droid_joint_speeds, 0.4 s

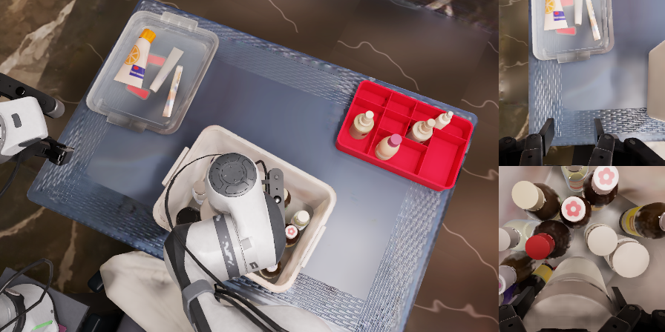R joints 20 6 19 -132 0 138 105, 397 -18 152, -2 2 -100, -91 -41 1, 86. L joints -7 -46 5 -162 4 130 -3, 363 337 292, 24 -2 -97, -5 -100 1, 48. Camera 276 -107 1113, 24 10 -97, 40 -92 0

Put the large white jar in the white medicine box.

[0.01, 0.07, -0.01, -0.03, -0.07, 0.11, 0.06, 0.48, 0.00, 0.00, 0.00, 0.00, 0.00, 0.00, 0.00, 0.45]
